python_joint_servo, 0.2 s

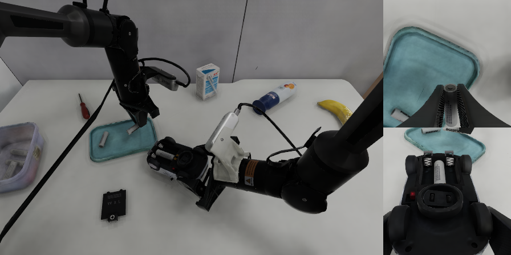R joints 39 113 -22 -17 -59 -8, 244 -25 68, 46 74 -49, 87 -48 8, 80. L joints -25 125 -97 -2 67 20, 379 109 72, -7 -3 -100, -70 -71 8, 13. Camera 3 -15 465, 66 -2 -75, -2 -100 1
right.servo_j([0.673, 1.978, -0.377, -0.303, -1.025, -0.136])
right.gripper.move(0.080)
left.servo_j([-0.438, 2.186, -1.687, -0.040, 1.170, 0.348])
left.gripper.move(0.013)

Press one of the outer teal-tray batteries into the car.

right.gripper.move(0.038)
left.servo_j([-0.470, 2.041, -1.550, -0.132, 1.124, 0.716])
left.gripper.move(0.000)
